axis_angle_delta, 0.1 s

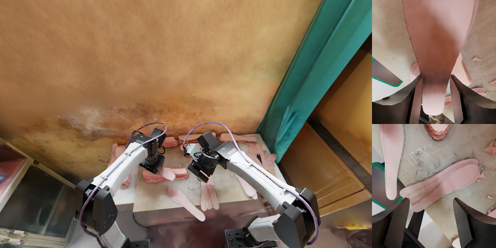R 250 -95 156, 21 41 -89, 83 -56 -7, 65. L 308 119 126, 16 15 -98, 85 -52 6, 38. Camera -52 -11 834, 68 -4 -74, -9 -100 -3

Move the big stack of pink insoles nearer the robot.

right position: -1.4 -3.5 1.0; rotation: -0.55 -0.12 -0.83 6.5; gripper: 6.6
left position: -0.1 -1.2 -1.4; rotation: 0.44 0.26 0.86 8.6; gripper: 0.0
